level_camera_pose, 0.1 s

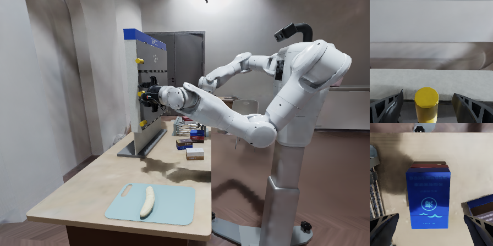R 87 322 1156, -18 98 3, -14 0 -99, 66. L -197 100 858, -77 0 64, 0 -100 0, 50. Camera 447, 0 27 96, 100 0 0
R522580539482598503486500401066 L451525465423500564500400500050

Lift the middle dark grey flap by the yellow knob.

R522580539483598502486500401075 L451525465423500564500400500016
